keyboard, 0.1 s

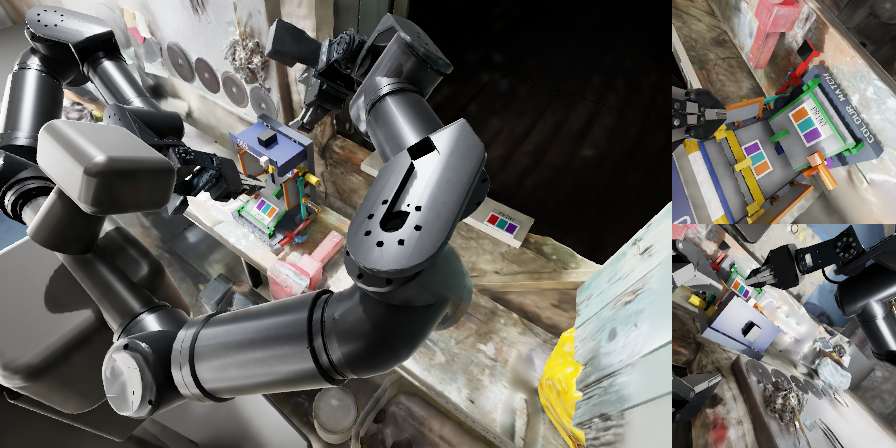R -69 387 613, -55 67 50, 17 -50 85, 84. L -184 603 611, 59 67 45, -35 -29 89, 0. Camera 824, 0 77 64, 100 0 0

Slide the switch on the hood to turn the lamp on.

L> d2 r13 s2 i5 e4
